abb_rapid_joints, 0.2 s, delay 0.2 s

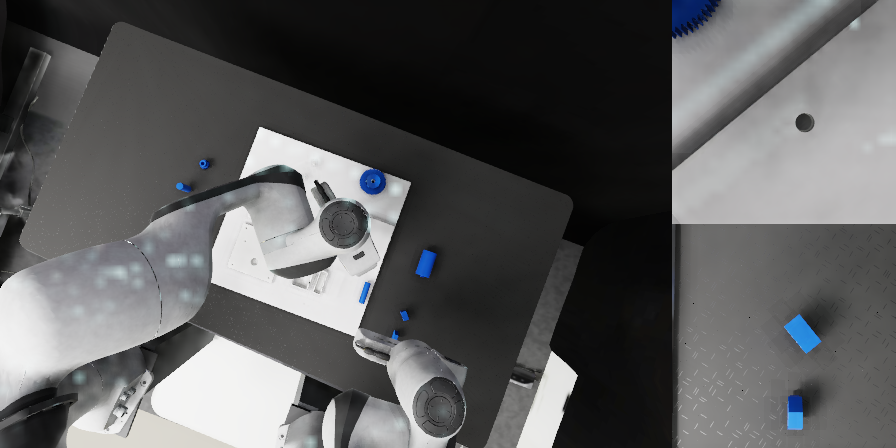R joints 18 -17 -42 -172 -28 157 48, 294 -327 124, 0 1 -100, 2 -100 -1, 60. L joints -21 33 -19 -113 18 145 34, 477 -133 84, 1 -1 -100, -64 -77 0, 11. Camera 448 -132 910, 4 2 -100, 35 -94 0
T_ROB_R: MoveAbsJ [17.7,-17.3,-41.6,-172.2,-28.4,156.5,48.0], vmax, fine, tool0;
T_ROB_R: g_MoveTo 59.6;
T_ROB_L: MoveAbsJ [-20.7,33.4,-18.6,-113.3,18.0,144.7,33.8], vmax, fine, tool0;
T_ROB_L: g_MoveTo 10.9;

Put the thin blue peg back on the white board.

T_ROB_R: MoveAbsJ [18.2,-17.1,-42.0,-171.7,-28.9,156.1,48.9], vmax, fine, tool0;
T_ROB_R: g_MoveTo 60.1;
T_ROB_L: MoveAbsJ [-21.9,36.2,-18.7,-108.6,17.7,141.9,33.6], vmax, fine, tool0;
T_ROB_L: g_MoveTo 0.0;
